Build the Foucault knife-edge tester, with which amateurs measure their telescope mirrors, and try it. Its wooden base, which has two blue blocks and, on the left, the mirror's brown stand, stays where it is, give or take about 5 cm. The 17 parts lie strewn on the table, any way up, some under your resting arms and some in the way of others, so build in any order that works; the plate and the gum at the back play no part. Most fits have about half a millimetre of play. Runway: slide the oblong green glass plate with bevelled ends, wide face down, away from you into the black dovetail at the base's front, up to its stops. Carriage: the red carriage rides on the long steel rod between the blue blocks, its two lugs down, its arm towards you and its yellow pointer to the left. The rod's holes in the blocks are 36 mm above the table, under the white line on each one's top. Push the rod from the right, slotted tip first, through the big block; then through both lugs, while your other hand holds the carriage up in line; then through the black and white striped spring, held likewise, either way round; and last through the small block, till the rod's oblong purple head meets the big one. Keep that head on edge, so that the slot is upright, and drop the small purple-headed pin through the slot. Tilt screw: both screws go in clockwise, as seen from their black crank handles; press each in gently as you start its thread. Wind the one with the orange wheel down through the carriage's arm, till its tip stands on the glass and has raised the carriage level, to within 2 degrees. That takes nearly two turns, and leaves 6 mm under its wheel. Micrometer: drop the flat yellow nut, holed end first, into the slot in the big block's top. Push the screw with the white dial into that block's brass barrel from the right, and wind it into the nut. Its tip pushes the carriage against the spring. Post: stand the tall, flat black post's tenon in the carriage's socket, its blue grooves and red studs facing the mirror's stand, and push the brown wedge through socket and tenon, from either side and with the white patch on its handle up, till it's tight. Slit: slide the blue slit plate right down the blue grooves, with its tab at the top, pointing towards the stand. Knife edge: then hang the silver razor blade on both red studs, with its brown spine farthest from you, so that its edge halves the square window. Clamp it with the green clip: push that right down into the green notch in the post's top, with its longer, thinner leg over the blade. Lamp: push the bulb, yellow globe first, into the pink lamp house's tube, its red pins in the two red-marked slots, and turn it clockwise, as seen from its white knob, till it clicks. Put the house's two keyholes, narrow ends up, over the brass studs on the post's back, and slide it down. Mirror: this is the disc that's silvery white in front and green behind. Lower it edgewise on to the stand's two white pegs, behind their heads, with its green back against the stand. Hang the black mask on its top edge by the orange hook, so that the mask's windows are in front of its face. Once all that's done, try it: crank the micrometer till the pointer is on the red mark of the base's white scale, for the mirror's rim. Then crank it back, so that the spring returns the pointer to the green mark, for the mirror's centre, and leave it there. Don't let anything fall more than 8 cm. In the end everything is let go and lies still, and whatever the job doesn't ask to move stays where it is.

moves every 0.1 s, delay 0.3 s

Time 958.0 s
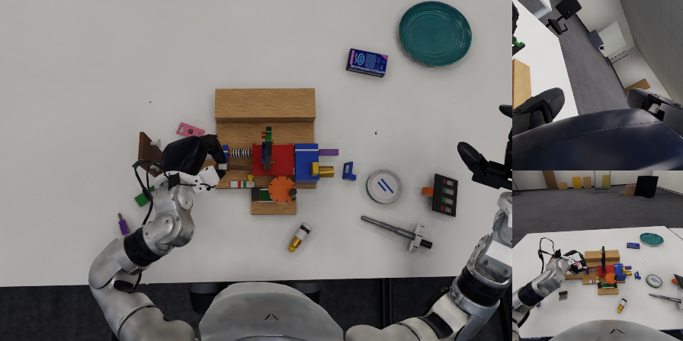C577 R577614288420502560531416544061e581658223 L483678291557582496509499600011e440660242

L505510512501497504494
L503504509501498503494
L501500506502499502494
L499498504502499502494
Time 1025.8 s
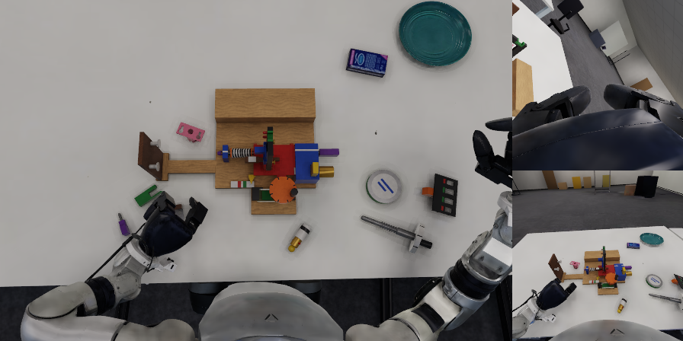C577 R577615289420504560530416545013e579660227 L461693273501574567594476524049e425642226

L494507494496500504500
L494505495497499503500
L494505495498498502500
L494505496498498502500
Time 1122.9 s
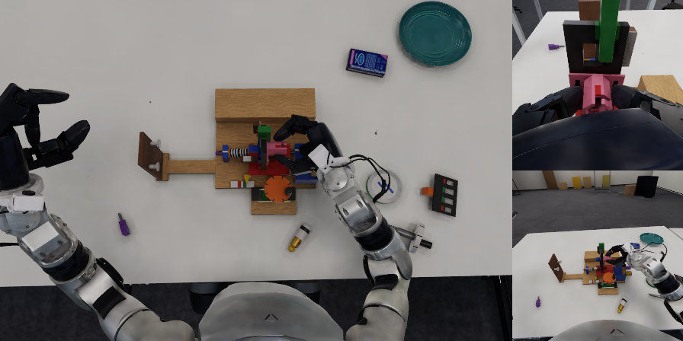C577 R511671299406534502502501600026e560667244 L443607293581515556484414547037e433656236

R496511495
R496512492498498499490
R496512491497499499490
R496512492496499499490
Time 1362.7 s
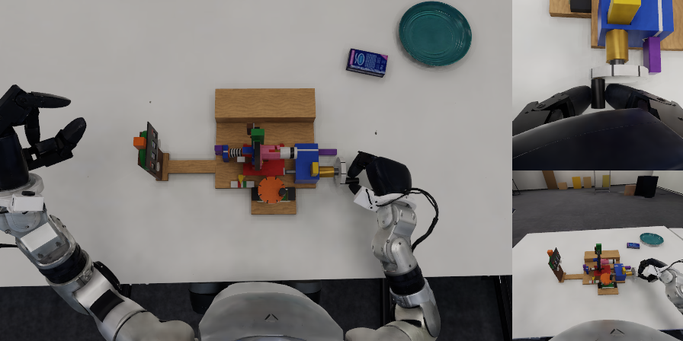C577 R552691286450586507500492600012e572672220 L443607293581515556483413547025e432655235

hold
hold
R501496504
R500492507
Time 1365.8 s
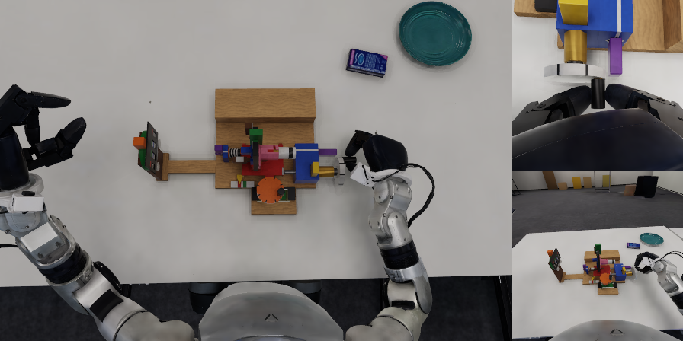C577 R551690297450586508500491600012e569671230 L443607293581515556483413547025e432655235

R502497484
R502501484
R502504484
R502508487
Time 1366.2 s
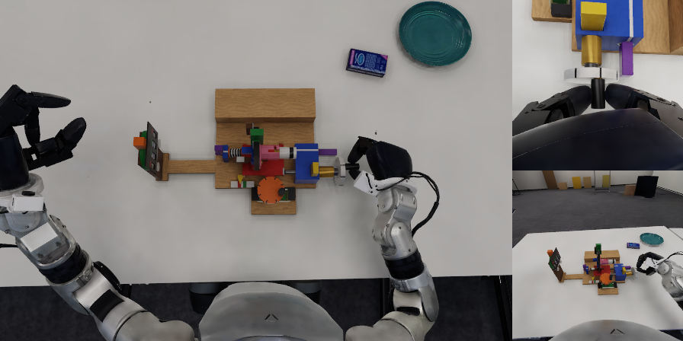C577 R552687292450586508500491600012e571671226 L443607293581515556483413547025e432655235

R502510489
R502512492
R502513494
R501513499
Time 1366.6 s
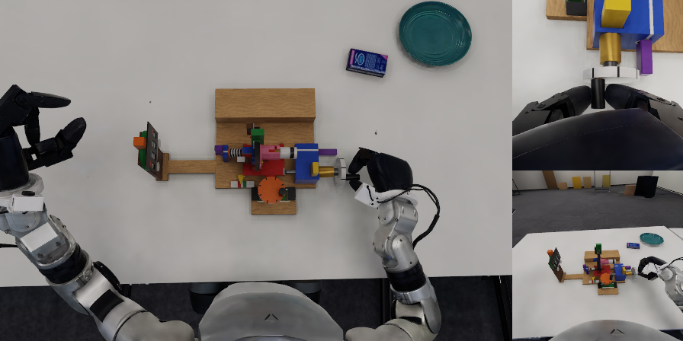C577 R552689287449586507500492600012e572672221 L443607293581515556483413547025e432655235

R502515501
R502515504
R501516506
R501514509
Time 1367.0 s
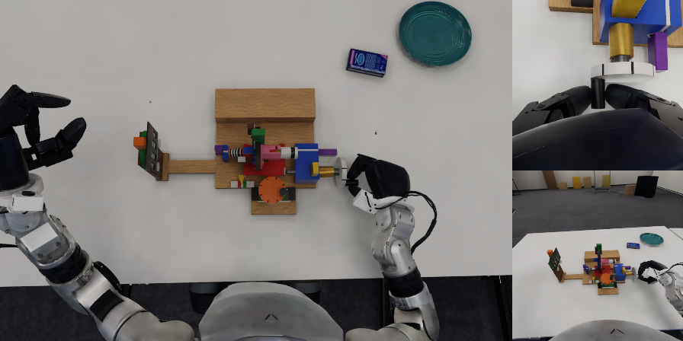C577 R552694286450586508500491600012e572673219 L443607293581515556483413547025e432655235

R501511512
R501507513
R501505514
R501502514
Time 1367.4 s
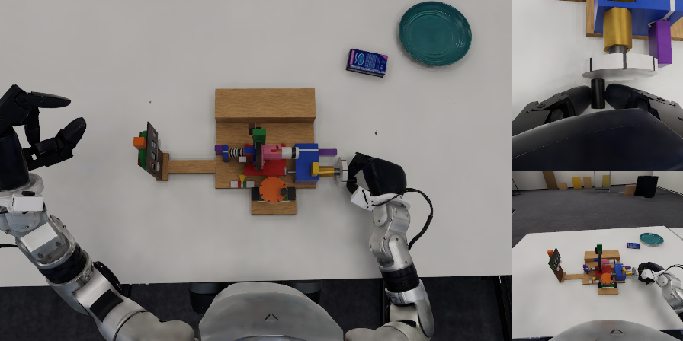C577 R553699288450586508500491600012e570674220 L443607293581515556483413547025e432655235

R501500514
R501496512
R501494511
R501491509
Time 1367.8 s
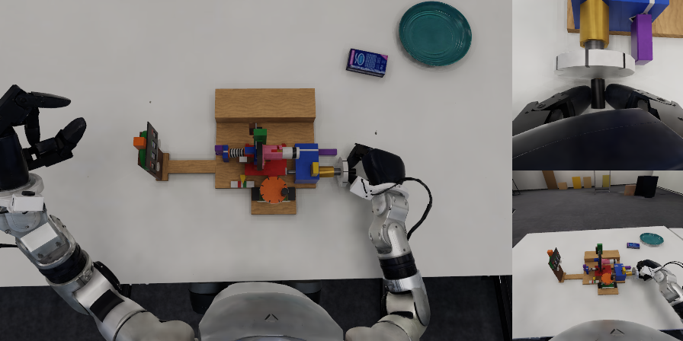C577 R553699294450586508500490600012e569674225 L443607293581515556483413547025e432655235

R501489507
R502486504
R502485501
R502483498
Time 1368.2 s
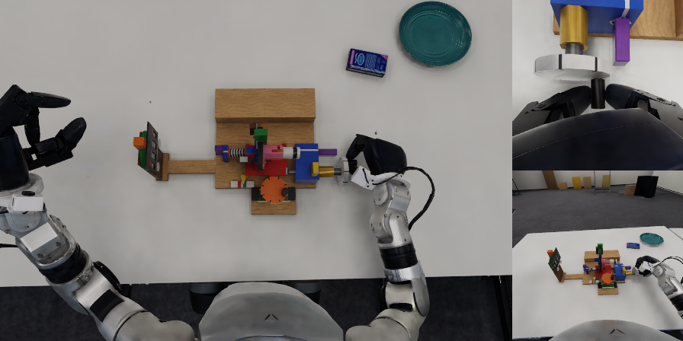C577 R553697298450586508500491600012e568672229 L443607293581515556483413547025e432655235

R502482496
R502484493
R502486490
R502491489
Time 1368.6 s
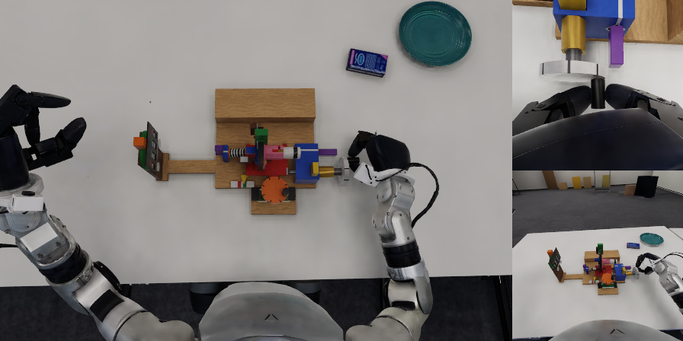C577 R554692298450586507500492600012e569671230 L443607293581515556483413547025e432655235

R501495490
R502497491
R502497492
R501498494
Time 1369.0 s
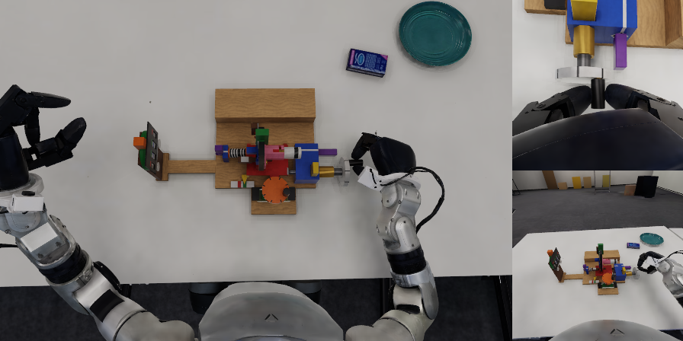C577 R554688295450586508500491600012e571670228 L443607293581515556483413547025e432655235

R501500497
R501500498
hold
hold
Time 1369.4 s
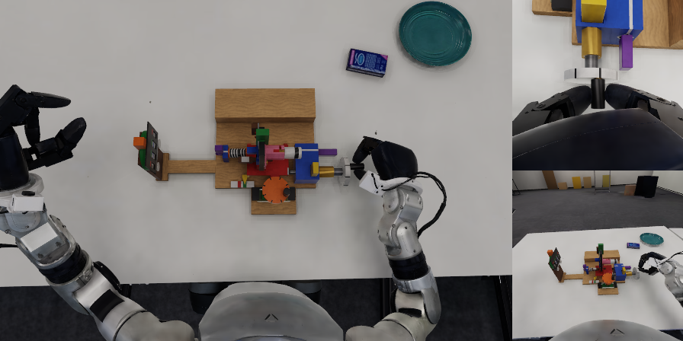C577 R554687293450586508500491600012e572670226 L443607293581515556483413547025e432655235

hold
hold
hold
hold
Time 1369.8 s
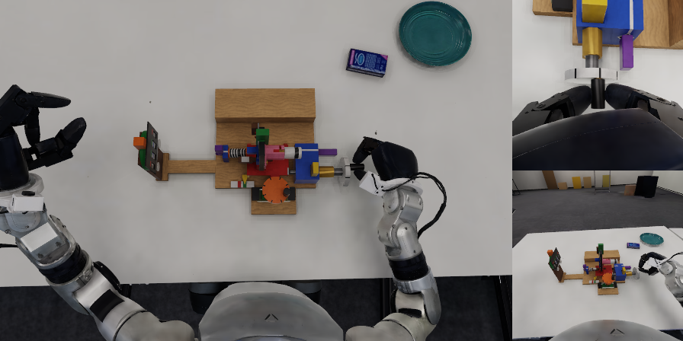C577 R554687293450586508500491600012e572670226 L443607293581515556483413547025e432655235

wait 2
R500501500500501500523
R500500500500501500523
R500500500500501500515
R500500500500500500511
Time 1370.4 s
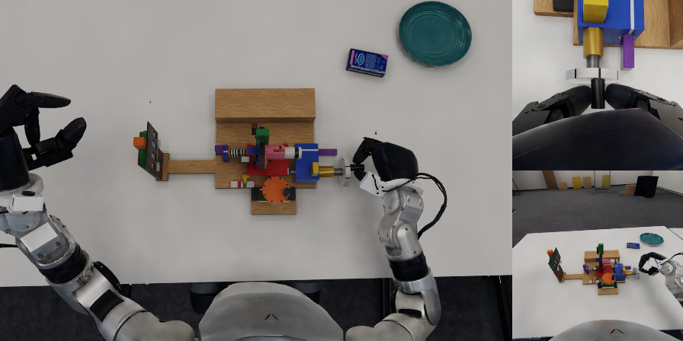C577 R554687293450586508500491600012e572670226 L443607293581515556483413547025e432655235

R500500501501500500508
R500500501500500500507
R501500501500500500506
R501500500500500500505
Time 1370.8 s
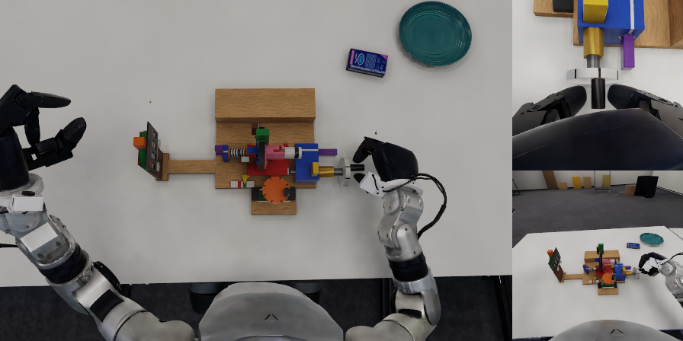C577 R554687292449586508501491600021e572670226 L443607293581515556483413547025e432655235

R501500500500500500505
R500499500500500500505
R500499500500500500505
R500500500500500500505
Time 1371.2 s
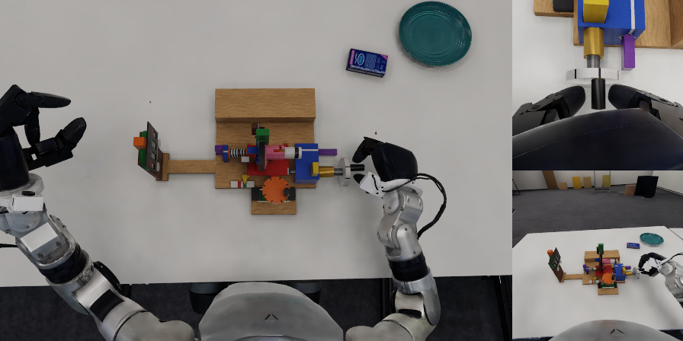C577 R554687292449586508501491600023e572670225 L443607293581515556483413547025e432655235

R500500500500500500505
R510493500
R520486500
R521469506508500506500
R516455512515500512500
R513438516524500517500
R513429515528500519500
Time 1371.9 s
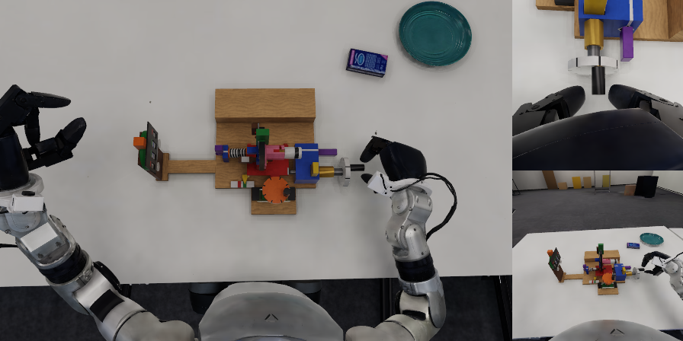C577 R559684292450586509501490600023e574669225 L443607293581515556483413547025e432655235

R513423510531500520500
R513423504531499520500
R515424497532499519500
R517424491532499518500
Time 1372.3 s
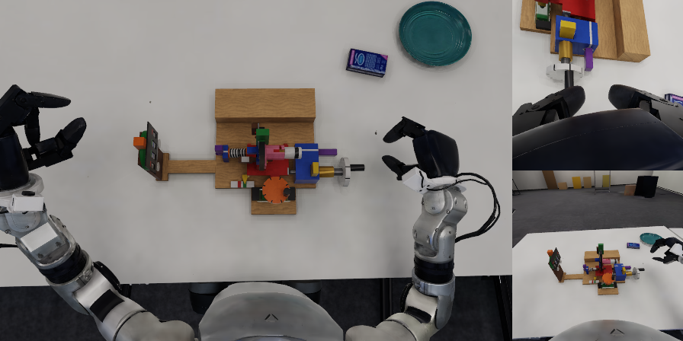C577 R564664298436570531506464593023e575667226 L443607293581515556483413547025e432655235

R518427484532498517500
R519429479532498517500
R517440476528498515500
R515449476524498513500
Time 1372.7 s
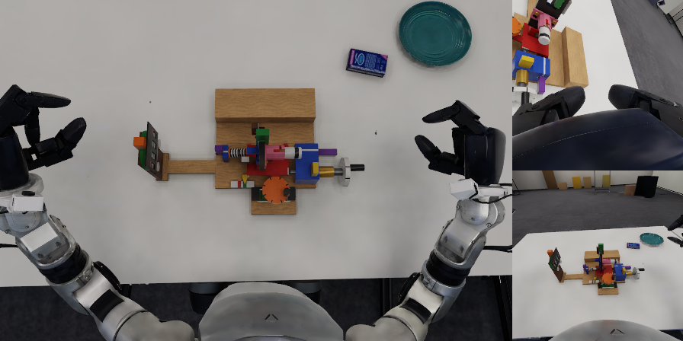C577 R570637297425538553517433572023e574665229 L443607293581515556483413547025e432655235

R508471485514498508500
R502488494506497504500
R498499500
R496500501
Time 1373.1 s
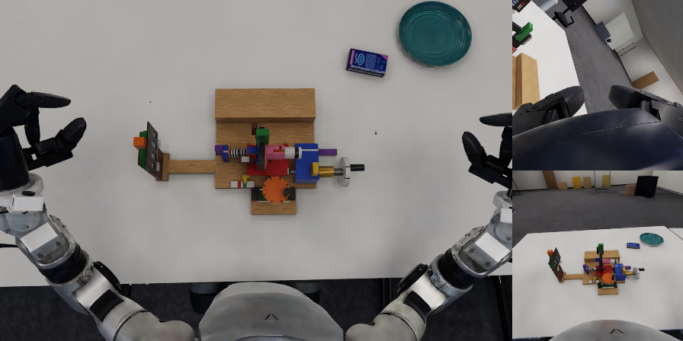C577 R576616289421507561529417547023e574664232 L443607293581515556483413547025e432655235

R495500501
R495500501
R496501501
R497501501
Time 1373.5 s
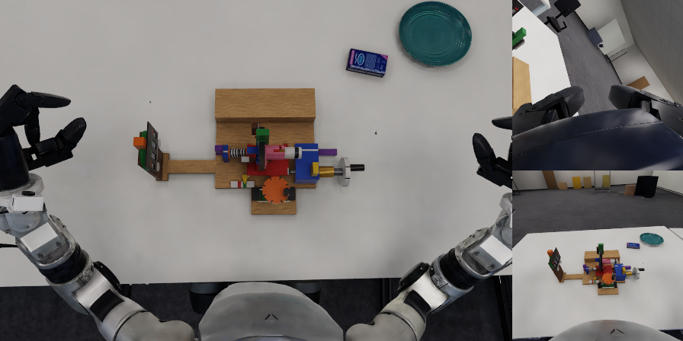C577 R578614288421503561531416544023e574663233 L443607293581515556483413547025e432655235

R498501501
hold
hold
hold
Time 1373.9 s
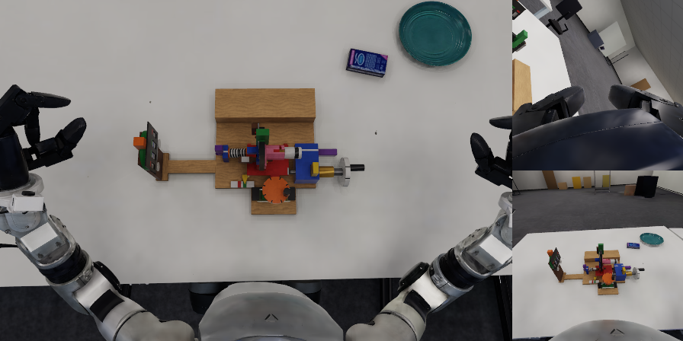C577 R577614288420503560531416545023e574663233 L443607293581515556483413547025e432655235

hold
hold
hold
hold
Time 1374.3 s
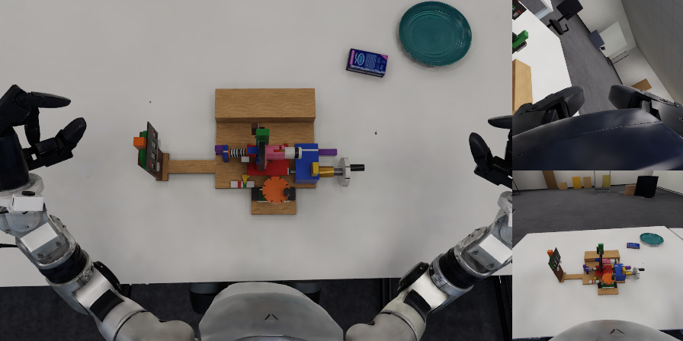C577 R577614288420503560530416545023e574663233 L443607293581515556483413547025e432655235

hold
hold
hold
hold
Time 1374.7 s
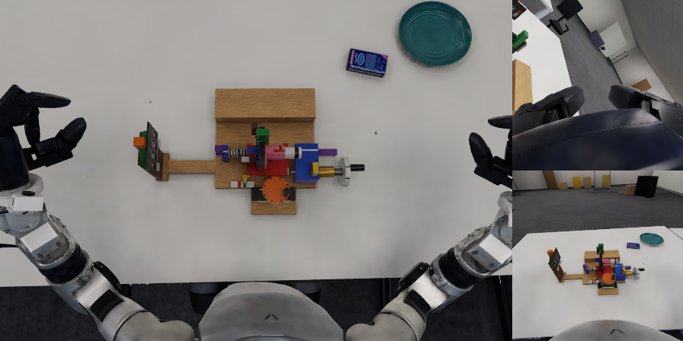C577 R577614289420503560530416545023e574663233 L443607293581515556483413547025e432655235

hold
hold
hold
hold
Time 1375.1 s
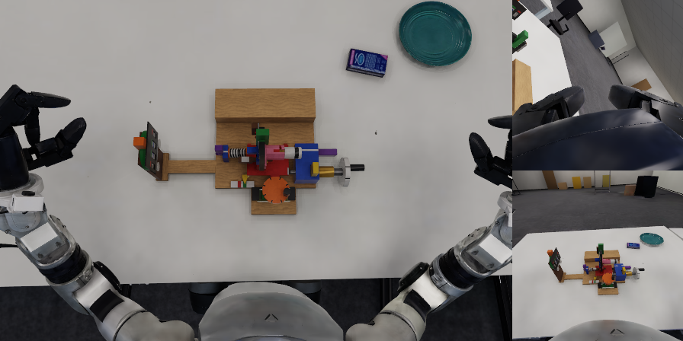C577 R577614289420503560530416545023e574663233 L443607293581515556483413547025e432655235

done
